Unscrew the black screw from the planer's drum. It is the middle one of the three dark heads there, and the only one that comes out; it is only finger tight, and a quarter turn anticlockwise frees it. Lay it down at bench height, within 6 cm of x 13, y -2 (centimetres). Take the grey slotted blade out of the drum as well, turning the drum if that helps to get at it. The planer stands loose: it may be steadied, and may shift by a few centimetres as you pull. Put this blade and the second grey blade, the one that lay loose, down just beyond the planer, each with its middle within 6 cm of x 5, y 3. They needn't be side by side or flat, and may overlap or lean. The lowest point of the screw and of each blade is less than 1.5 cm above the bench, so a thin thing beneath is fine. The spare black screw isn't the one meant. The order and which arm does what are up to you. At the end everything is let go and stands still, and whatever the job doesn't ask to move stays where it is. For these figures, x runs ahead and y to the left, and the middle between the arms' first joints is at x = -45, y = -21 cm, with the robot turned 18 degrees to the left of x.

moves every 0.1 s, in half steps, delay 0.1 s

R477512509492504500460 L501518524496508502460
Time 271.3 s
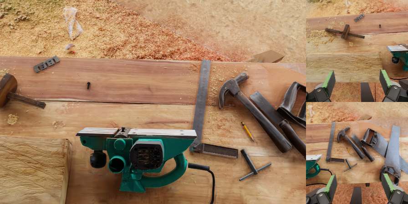C566 R588618292501586551600502494088e566579143 L407622300501588547600502494088e418576151

R451526519484506499460 L505536548492516504460
R428536529478510499460 L506552570490524507460
R434530528480510501460 L508546566490520505472
R428528535478510503471 L509548574488522505488
R426524537476510503480 L507544578488524507495
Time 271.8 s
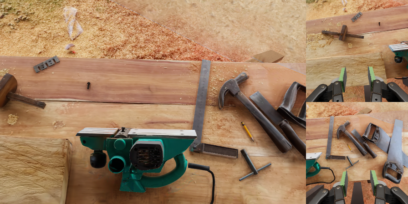C566 R579624295505590543600498491036e565573148 L408630307503590543599504485040e415569160

R416526539474512504490 L505546586488528507500
R428518533478510505500 L502534572490522507500
R426520535478512505500 L503538576490522507500
R422524535476512505500 L503540580491524509500
R412528537474514504500 L503546586489528509500
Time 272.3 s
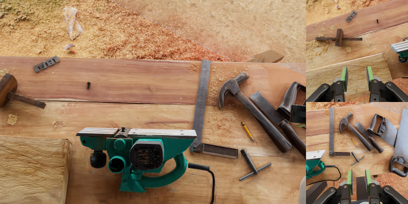C566 R568630300508595530599496485027e564564160 L410639319506593536595506471040e412558178

R426520531478510503500 L502536572490522507500
R424522535478512505500 L503540576490522507500
R422524535476512505500 L505542580490524507500
R412528536474514506500 L505546588490526507500
R426520531478512505500 L507536574492520504500
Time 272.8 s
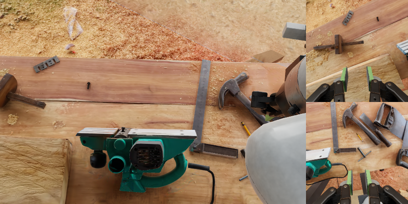C566 R556636305510598517598493481027e562557175 L410648330506596528590507456040e411553197

R422522533478512503500 L509540578492520504500
R420524535476514503500 L511544581492524504500
R412528536474516504500 L511548587490526505500
R428520533478512503500 L509538576492520502500
R428524535478512503500 L507542578492520502500
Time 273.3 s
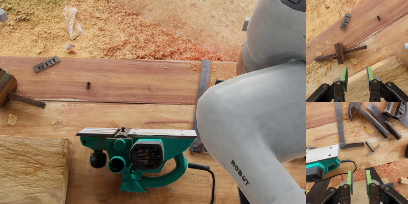C566 R542642309511599504597490476027e562553192 L411657342506597522583508444040e413552216

R428526537476514501500 L509544582490524505500
R420528537474516500500 L509548586488526505500
R434520534478512499500 L510538569490520503500
R432522538478512499500 L511542573490520503500
R432524540478512497500 L511544575488524503500
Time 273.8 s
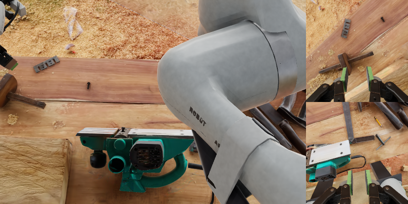C566 R530648314509599489595489472027e562552211 L412666354504599516574507434040e417555234

R426528543476514495500 L511548581488526505500
R440522536480512495500 L510538569490520503500
R434524538480512495500 L512544571490520503500
R430526540478512495500 L514548571488522503500
R423528543476512493500 L513552577488524503500
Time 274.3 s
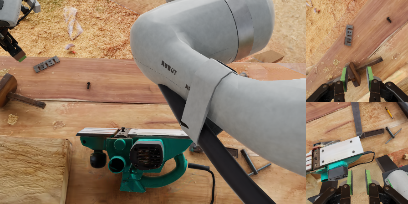C566 R518654318508597476593484468027e561556230 L413674365502600509564506424040e421562250

R438522538482510493500 L512538563490518501500
R434526540480510495500 L508544560492516500500
R430528540478510495500 L507548556492516500500
R423528543476512493500 L505554556490518499500
R438520538482510493500 L505542546492514498500
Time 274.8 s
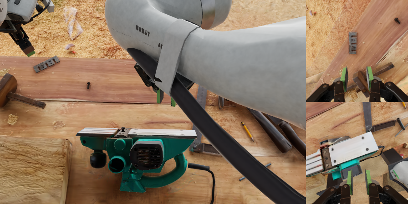C566 R506660323507592462592479466027e559566249 L414684374499600503555503417040e423570262

R434526542482510493500 L505546542494512498500
R432530542480512493500 L506552536496510498500
R425532545478512493500 L506558532496510496500
R440524538484510495500 L505542524496506496500
R436534534484510495500 L505546520498504496500
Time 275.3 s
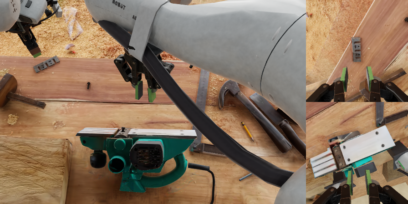C566 R494666328506586450590473465027e552581264 L414695379498600500550501414040e424578271

R436540528482512495500 L505552518
R435540524482512495500 L505554514
R439550512482512495500 L505538514502502496500
R446554501484510497500 L505520514504502496500
R453550493488510499500 L505504514504502494500
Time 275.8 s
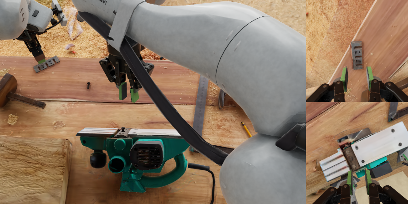C566 R484676330506580441588467464027e545598273 L414704380497600498550500413040e424583275

R466530494492508498500 L505494514504502494500
R477516487494508498500 L505494512502502494500
R485506485496508500500 L505494510
R489504483498508500500 L504496508
R491506481498506500500 L504498504
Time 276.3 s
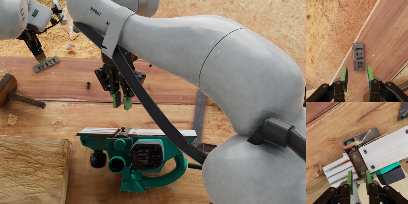C566 R481683328505578438587466465027e542605276 L414703381499600500549500413040e423583275

R493508478498506500500
R497506476498506498500
R497504478500506498500
R499502478500506498500
R501496480500506500500
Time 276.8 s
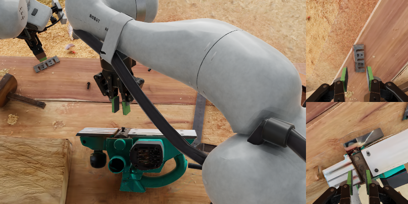C566 R480687326505578437587466465027e542605276 L415703382500600500549500413040e423583275

R503490482500506500500
R503484486500508500500
R503482488500506500500
R503482488500506498500
R503482488500506498500
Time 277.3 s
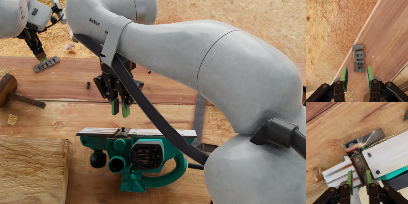C566 R480688326505578438587466464027e542603275 L415703381500600499549499413040e423584275

R503486488
R503492488
R503500490
R502506494
R498506498
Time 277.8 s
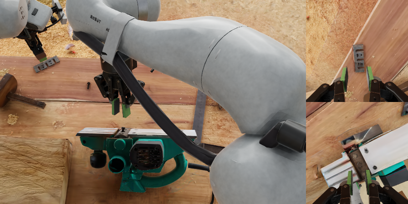C566 R481685324504578438586465462027e543600274 L415703381500600499549499413040e423584275

R496504500
R496502502
R496502504
R496502504
R496502504
R496502504
R496502504
R496502504
R496502504
R496502504
R498508496 L500522496500496500500
R499514490 L502540494500494500500
R501516486 L502546494502492500500
R503522476 L502548498502494502500
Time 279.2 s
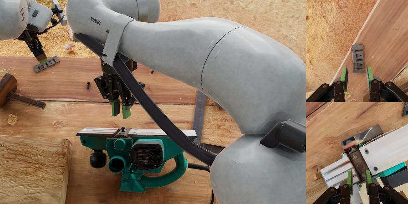C566 R480687324504578438586465462027e543600274 L415706381501600498550498413040e423585276

R506524470 L500544500504494502500
R508520469 L502532502504496502500
R512514471 L504526502504496500500
R514508473 L504522502
R514504475 L506518504
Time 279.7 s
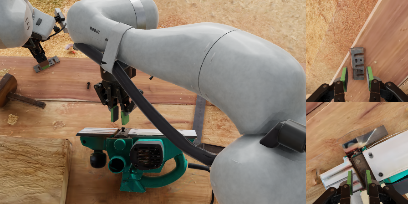C566 R479692322504578437586465462027e543600274 L414713380500600498550498414040e424588278

R514502475 L506516504
R516500473 L506516504
R516498475 L506516506
R516496475 L506514506
R517494477 L506514506
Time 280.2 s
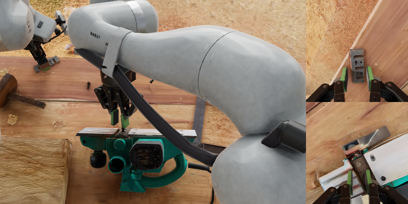C566 R479694320503578438586466462027e544599274 L414715380500600498551498414040e424589279

R517494477 L506512506
R517494477 L506510506
R517494477 L508506505
R517494477 L508504505
R515496477 L508504505
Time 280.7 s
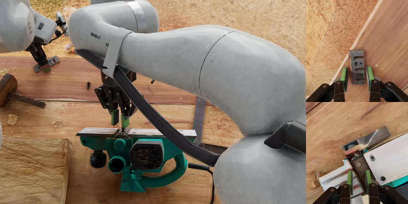C566 R480693320503578438586466461027e544598273 L414716380500600498551499414040e424589279

R513498479 L506504504
R509502483 L502504500
R503506490 L500504498
R500506496 L500504496
R498504500 L500504494
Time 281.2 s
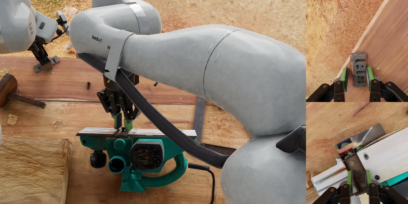C566 R482693317505578437585464462027e545594272 L415716381500600500552500414040e423589279

R496502504 L500504494
R498502504 L500504494
R498502504 L500504494
R496502502 L500504494
R496502502 L500504494
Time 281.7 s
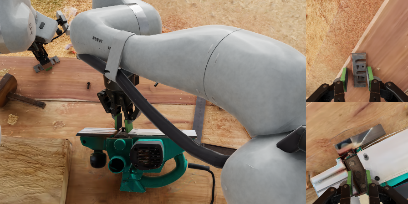C566 R482693317504578437586465463027e546594272 L415716381500600500552500414040e423589279

R496502502 L500504494
R496502502 L500504494
R498502504 L500504494
R498502504 L500504494
R498502502500502502474 L500502494500500502468
R498502502500502500474 L500498494500500502468
R498502502500502500474 L500498492498500502470
R500502500498500500490 L499496490498500502480
R500502500498500500491 L500496492498500502480
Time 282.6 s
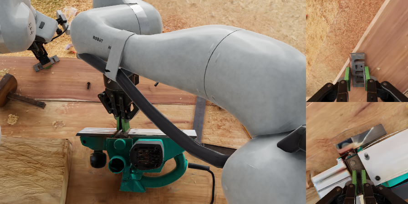C566 R481693317504578438586466462010e546594272 L415716381500600500552500415029e423589279

R500502500498500500491 L500496492498500502480
R498502502503492514491 L500484492
R498502502506482528491 L500472492
R498502502508478540490 L500442492
R500500500511476543490 L499412490
R502498494510482533490 L499408490
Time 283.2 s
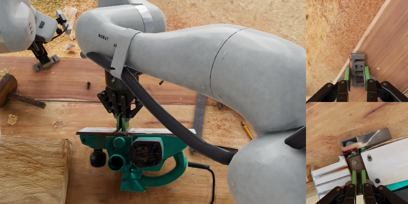C566 R481694319497578438594481471010e549594273 L415714382501600501552500415029e423588278

R501494490512482533491 L497392488
R501494490514480533491 L495386484
R503494488514484529491 L491400483
R503494488514482531491 L491396481496500504490
R503492488514480535491 L491392479496498506490
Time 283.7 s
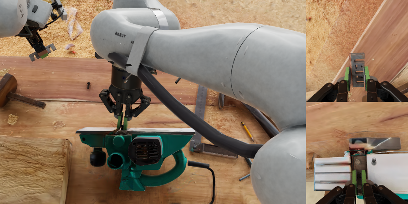C566 R480694319487579440598502481010e555591272 L417699383503600501553500415029e423582274

R503494488512484529490 L491406479496498506490
R503494488512482533491 L498414470496486506490
R501494490514480537491 L508424459496474506490
R501494490517476543491 L517446449497464508490
R501492490517474545491 L524462442497458508490
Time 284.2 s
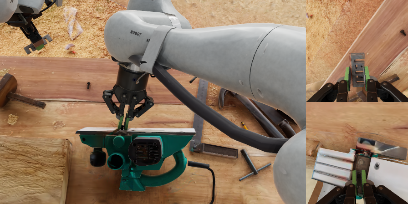C566 R480694319475577441596527495010e560588272 L418688380503600501563499422029e423576269

R503492488517474545491 L526474438497456508490
R501492488517474545491 L524480440497456508490
R501492490517474547491 L523482444498456508490
R501492490515474547491 L521482449500456506490
R501494490515474547491 L521480449502456506490
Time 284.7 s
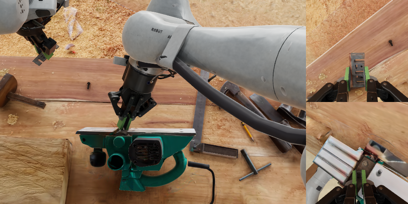C566 R480693319462572442582555514010e567588272 L426689371502600499583498445029e426572264

R500496492513474547491 L523480448502454506490
R498498494513474547491 L525478448502454504490
R498502494513474547491 L525478448502454504490
R495504490511472549491 L525478450502454504490
R495504488511472549491 L527480450502454504490
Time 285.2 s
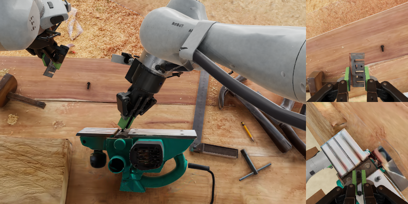C566 R481692319452564440558575532010e574591274 L431691363501600499596499473029e429568259

R495502488509472550491 L527480452502454504490
R497502490507474546491 L525478454502458502490
R498500494504480534491 L516476465502470502490
R498500494506478536491 L507472476502482502490
R498498494506474540491 L499470486502492502490
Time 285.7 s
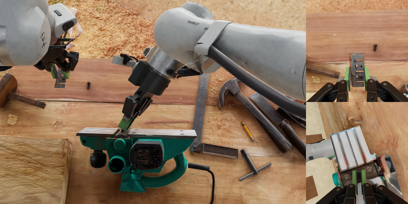C566 R480692318445553436531585543010e579597277 L437692357501600499600499498029e430566256

R500498494506480530491 L496470494
R504500496503486518491 L496470496
R508500496500492508491 L496472496
R514498495500494502491 L498472496
R520498493 L498474496
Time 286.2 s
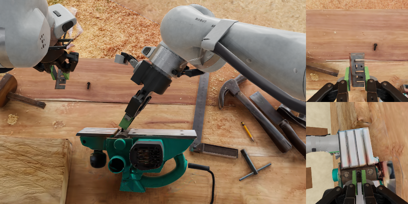C566 R481692319442547433517587547010e581602279 L436691356500600499600500499029e430565254

R523500489502494500491 L498480494
R521500487502494500491 L498490494
R523502485502494498491 L496498494
R525502482500494498491 L496502498
R525504478500494498491 L496504500
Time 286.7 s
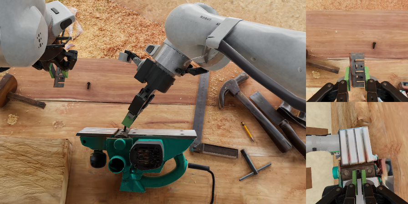C566 R483691320442546433516587547010e583602279 L436688356500600500600500499029e430564252

R523504477502494498491
R519506477502494498491 L498502504
R514506475502492496491 L500502504
R512506473502492496491 L500502504
R510506473502492496491 L500502506
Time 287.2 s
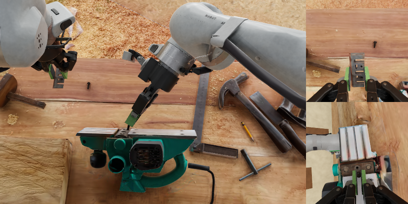C566 R485691320441546433516587546010e584602279 L436688355500600500600500499029e430564252

R510506475502492496491 L500502506
R511506477502494496491 L500502506
R511504483502494496491 L500502506
R511506483502496496491 L500502506
R509504483502496496491 L500502504
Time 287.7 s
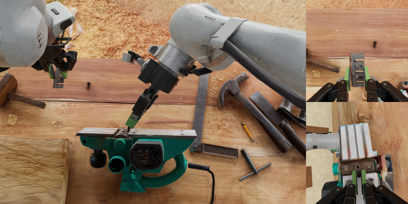C566 R485691319442546433515587547010e584602278 L436688355500600500600500499029e430564252

R507506484502496496491 L500502504
R507506484 L500504504
R509506483 L500504502
R509508483 L500504502
R509508485
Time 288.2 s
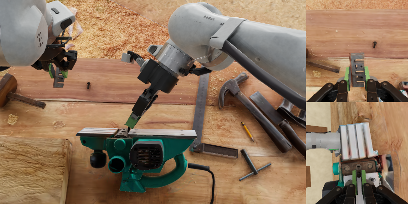C566 R485691319443547433515586548010e584601278 L436688356500600500600500499029e430564252

R509508485
R507508486
R507508486
R507508486
R507504492
R506500500
R507494510
R505488520
R513476545502496498491
R521466573506496500491
R521470575506498500491
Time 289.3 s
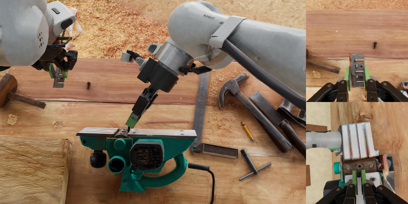C566 R486689320445548432514586549010e583601278 L436689356500600500600500499029e430564253

R519488583520500505491 L526508494
R515508579533498508491 L553516487
R517520577543496511491 L575522481
R519522581549496513491 L587528479
R525518581553496515491 L589532478
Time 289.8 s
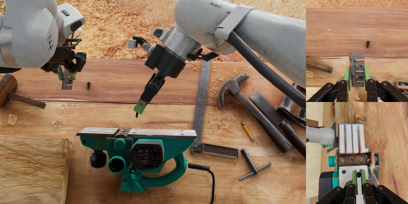C566 R491689331445557439508576565010e584600278 L445690354500600498600500499029e432565253

R529516574555496515491 L587534481
R530516568555496515491 L583534481
R530514564553496513491 L579534481
R530512564553496513491 L573536483
R528512564553496513491 L567538486
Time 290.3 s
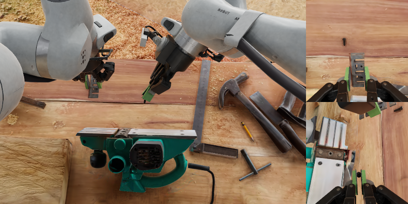C566 R496694342442570458497550587010e588597275 L462696350500600498600500499029e437567254

R528512566553496515491 L557544488
R528512566553496515491 L550550491
R528512566553496515491 L538554496
R530512566553498515491 L530556498
R524526559543500513491 L520550501
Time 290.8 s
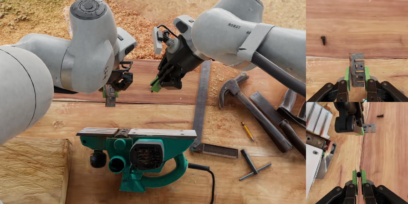C566 R502698352437575479488517598010e594595272 L471704347500600498600500499029e441569256

R517534547531500510491 L516542503
R507540542521502509491 L512534505
R498536540515504509491 L512524505
R494534538509506509491 L510520505
R494532536504508508491 L510518505
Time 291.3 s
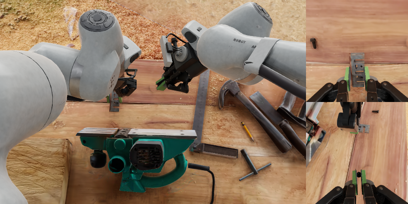C566 R505705354436576488483502599010e597596272 L473710346499600498600501498029e444572259

R496528536502508506491 L510518505
R496526536502508506491 L510518505
R494524538502508506491 L510518503
R494526538502510506491 L510518503
R494526538502510506491 L510518503
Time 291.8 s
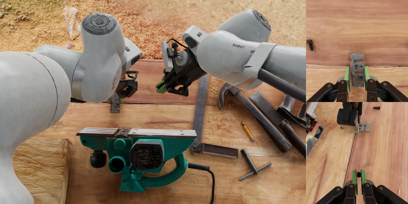C566 R505708354435575488483502599010e598599273 L473712346498600499600502498029e444574260

R492522539502508504491 L510514503
R492518539502508504491 L508510505
R492512539502508504491 L508506505
R492510539502508504491 L508504505
R492508539502508504491 L508504503
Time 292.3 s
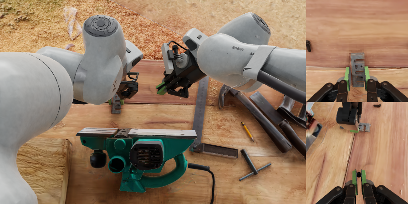C566 R505710353435575488483501599010e599601273 L473713346498600499600502498029e445574260

R492508539502508504491 L506506504
R492508537500508504491 L506506502
R494506530500506502491 L504504500
R495504522
R497500512
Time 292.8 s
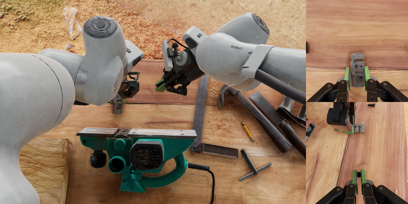C566 R505712358434574491486500599010e598603275 L475714347500600500600500500029e445575260

R498496504
R502496500 L496498500
R502496496
R502496496
R502496496
